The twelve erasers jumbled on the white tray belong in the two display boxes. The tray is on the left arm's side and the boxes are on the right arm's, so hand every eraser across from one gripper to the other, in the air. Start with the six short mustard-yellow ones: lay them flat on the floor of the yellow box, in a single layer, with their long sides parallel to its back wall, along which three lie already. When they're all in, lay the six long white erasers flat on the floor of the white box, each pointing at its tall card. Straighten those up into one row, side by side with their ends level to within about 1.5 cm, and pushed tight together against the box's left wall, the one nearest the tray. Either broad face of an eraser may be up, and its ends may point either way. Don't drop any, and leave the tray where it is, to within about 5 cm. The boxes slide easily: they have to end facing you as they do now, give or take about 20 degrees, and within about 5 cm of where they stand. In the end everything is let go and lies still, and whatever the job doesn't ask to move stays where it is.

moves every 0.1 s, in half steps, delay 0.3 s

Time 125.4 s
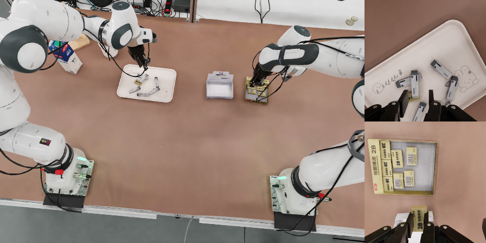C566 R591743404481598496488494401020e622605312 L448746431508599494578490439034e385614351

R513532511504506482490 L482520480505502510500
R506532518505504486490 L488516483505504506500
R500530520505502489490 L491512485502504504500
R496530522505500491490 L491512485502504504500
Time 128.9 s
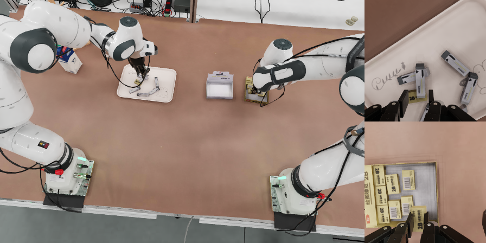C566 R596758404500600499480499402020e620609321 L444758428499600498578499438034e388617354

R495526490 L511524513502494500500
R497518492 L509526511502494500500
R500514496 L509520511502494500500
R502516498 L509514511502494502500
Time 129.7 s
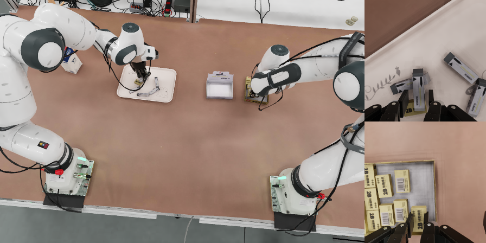C566 R595764402500600499480499402020e619611325 L444766429499600497578499437034e390621359

R500528500 L509504511
R498520500 L507504507
R498514502 L504504504
R498512502
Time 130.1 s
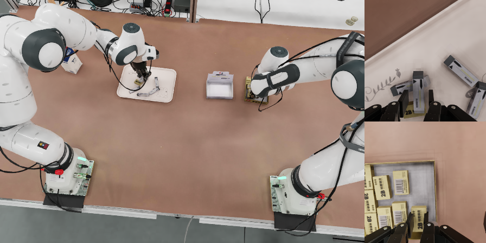C566 R596767402500600499480499402020e618612327 L445766430499600498579500439034e391621359

R498510502
R500508500
R500506500
hold
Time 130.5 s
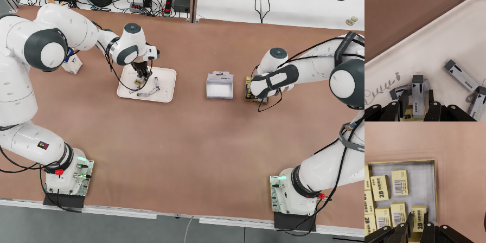C566 R595768402499600500480500402020e618613328 L446766430499600499580500439034e391622360

hold
hold
hold
hold
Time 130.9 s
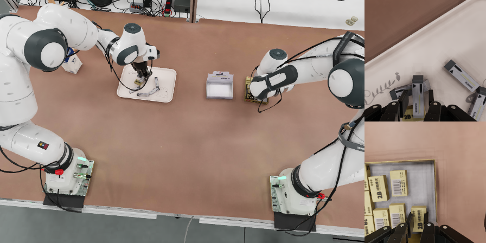C566 R595769402499600500480500402020e618614329 L446766430499600499580500439034e391622360

hold
R500498500500500500514 L498498498500502500466
R500498500500500500506 L498498498500500500466
R500498500500500500506 L498498498500500500467
L498498498500500500483
L498498498500500500486
L498498498500500500486
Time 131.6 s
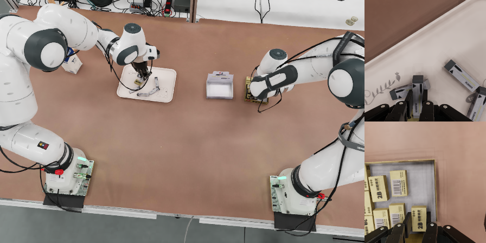C566 R595769402499600500480500402027e618614329 L446766431499600499579500439014e391622360

L498498498500500500486
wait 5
R500490500 L498486498
R500480500 L498474498
R500458500 L482460504500494500490
R502438498 L464452505500488500490
R502414496 L440460507498480500490
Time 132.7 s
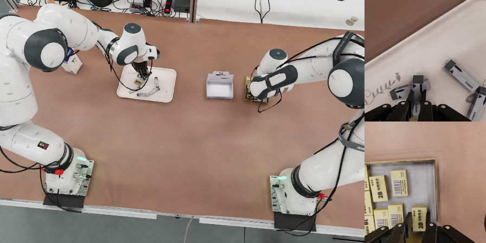C566 R595769403499600500480500402025e618613328 L446766431499600499579500439014e391622359

R501396492 L422472507498472498490
R501406490 L428484501496474498490
R499410488 L437500496496474496490
R499422484 L451510492497474494490
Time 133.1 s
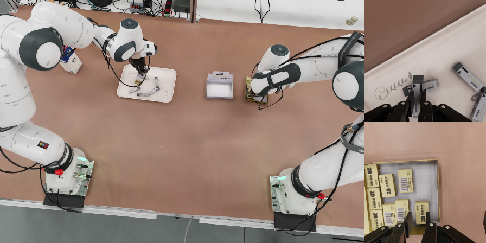C566 R595762404500600501480501402025e619611324 L442761434499600501582502443014e389620358

R497434484 L463516491497476494490
R495444484 L471518493497478494490
R495462484 L483510492497484494490
R493466485 L493516493497488494490
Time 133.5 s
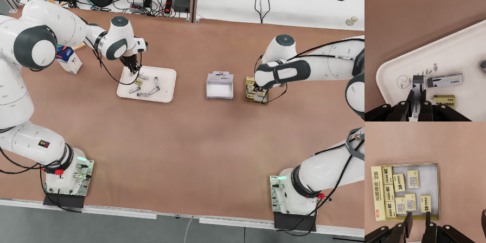C566 R596748404501600502480502402025e621606315 L430762436498600502589502454014e386618357

R493470485 L501520492497490494490
R491472487 L505524491497492494490
R491470487 L505528493497492494490
R489470489 L506532495497494494490
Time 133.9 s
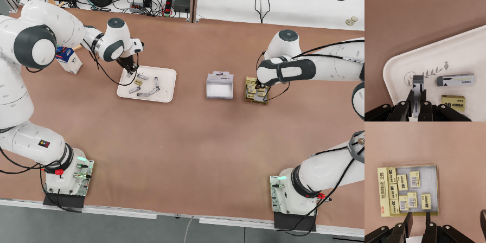C566 R597743404501600502480502402025e622605310 L427763436498600502591502458014e386618357

R489470489496498504500 L506534495497494494490
R489470489496498504500 L506536497497494494490
R489476489496498504500 L506532497495494494490
R489482489496498504500 L508526497496494496490
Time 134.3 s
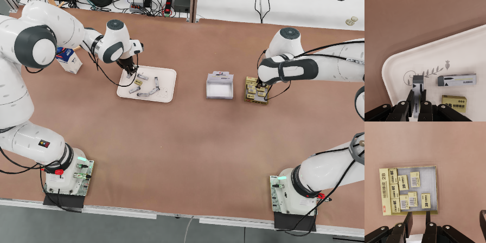C566 R597740404502600502480502402025e622604308 L427765436499600502591502459014e386619358

R487488489496498504500 L508520499496494496490
R487490489494498505500 L510516501498494496490
R489492491496498504500 L510514501498494496490
R496494496 L510514501498496496490
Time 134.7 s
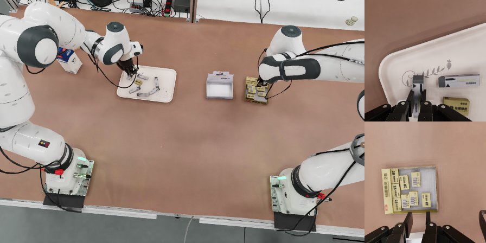C566 R597738403502600502480502402025e623604307 L427767435499600502591502460014e386619359

L508514501498496496490
L508510501
L506506503
R504502500 L507500505
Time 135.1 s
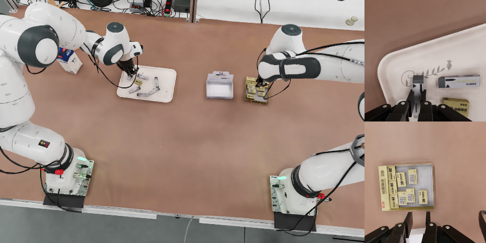C566 R595737402500600500481500402025e623603306 L427768435500600501592501461014e386620359

L505498506
L504498502
L502500500
hold
